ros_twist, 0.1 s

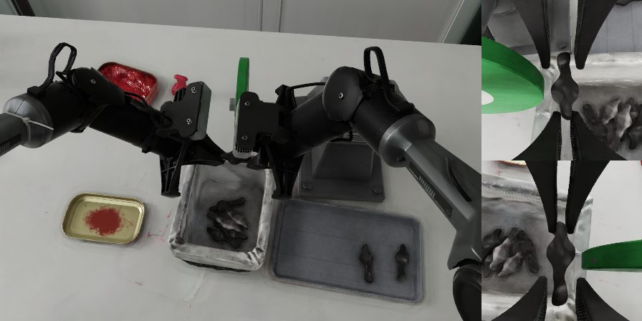R 371 -23 146, 15 50 -85, 98 4 19, 21. L 368 41 137, 14 -70 -70, -98 -3 -17, 6. Camera 1 -38 724, 53 6 -85, 10 -99 0

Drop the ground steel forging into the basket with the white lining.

right_twist: {linear: {x: -0.035, y: -0.044, z: 0.073}, angular: {x: 0.02, y: 0.02, z: -0.01}}
right_gripper: {position: 0.026}
left_twist: {linear: {x: -0.027, y: -0.001, z: -0.004}, angular: {x: 0.03, y: 0.00, z: 0.01}}
left_gripper: {position: 0.000}
